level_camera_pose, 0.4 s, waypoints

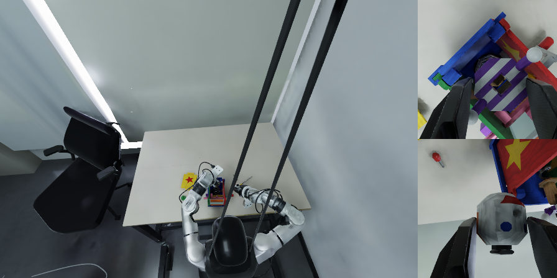R 149 922 414, -40 70 59, -90 -18 -39, 36. L 28 934 453, 33 90 29, 71 -4 -70, 41. Camera 1094, -1 76 65, 100 2 0
R537731354460570559410482461036 L507733363533590529571496430041

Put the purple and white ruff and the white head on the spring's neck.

R532729355463571560415500448021 L507733364533590530572497430026
